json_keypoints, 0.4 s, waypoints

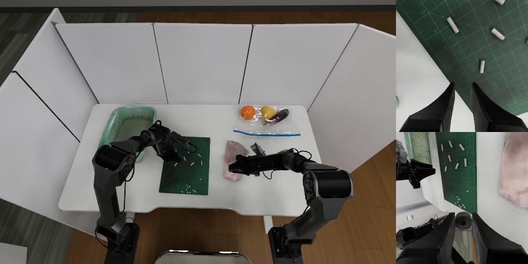R 256 -119 120, 9 80 -60, -8 -59 -80, 21. L 325 170 52, -2 1 -100, -56 -83 1, 20. Camera -131 -2 993, 54 3 -84, 3 -100 -2
{"right": {"points": [245.0, -214.4, 191.6, 257.5, -106.8, 136.2, 254.3, -131.0, 103.5]}, "left": {"points": [327.4, 169.0, 172.4, 313.7, 153.5, 52.5, 335.8, 186.3, 52.3]}}

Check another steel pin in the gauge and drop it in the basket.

{"right": {"points": [245.0, -214.4, 191.6, 256.6, -113.0, 127.7, 255.0, -124.9, 111.7]}, "left": {"points": [310.8, 140.7, 145.0, 297.2, 124.1, 25.3, 319.4, 157.7, 24.8]}}
